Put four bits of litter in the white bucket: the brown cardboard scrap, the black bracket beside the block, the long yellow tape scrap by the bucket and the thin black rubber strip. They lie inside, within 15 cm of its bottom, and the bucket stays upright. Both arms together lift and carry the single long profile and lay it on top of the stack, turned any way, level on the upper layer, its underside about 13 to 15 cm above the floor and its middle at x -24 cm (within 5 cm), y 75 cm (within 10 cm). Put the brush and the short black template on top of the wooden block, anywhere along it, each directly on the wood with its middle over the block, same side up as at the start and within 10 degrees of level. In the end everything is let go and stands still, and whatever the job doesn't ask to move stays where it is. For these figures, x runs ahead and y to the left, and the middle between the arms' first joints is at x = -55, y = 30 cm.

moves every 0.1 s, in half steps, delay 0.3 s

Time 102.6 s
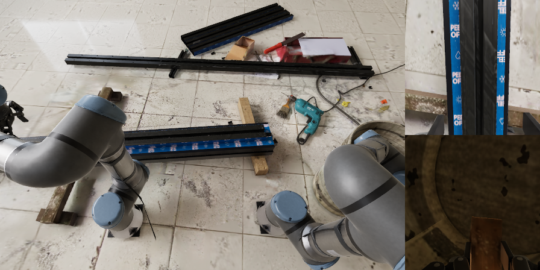C558 R655740308470594485594532514036 L315687367500600500493500600087

R500498500500500500518
R500490500500500500518
R502484500
R500464500
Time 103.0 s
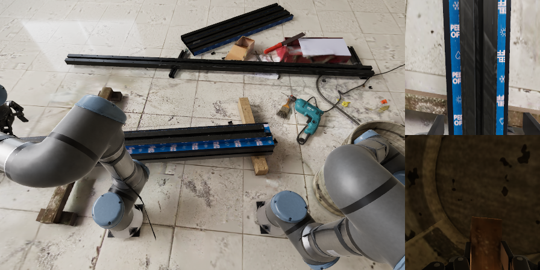C558 R655740308470594484594532514043 L315687367500600500493500600087

R500446500
R500414500
R500388500
R500354506500500498500
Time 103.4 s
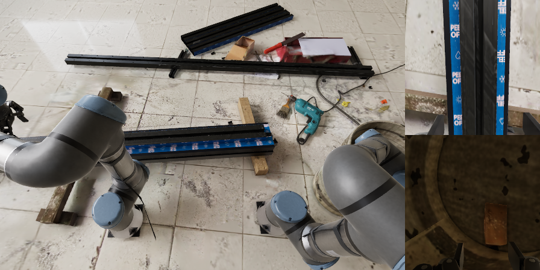C558 R655738308470594484594532514054 L315687367500600500493500600087

R499328510502500496500
R499306516504500492500
R499290524507498488500
R496280532507500486500
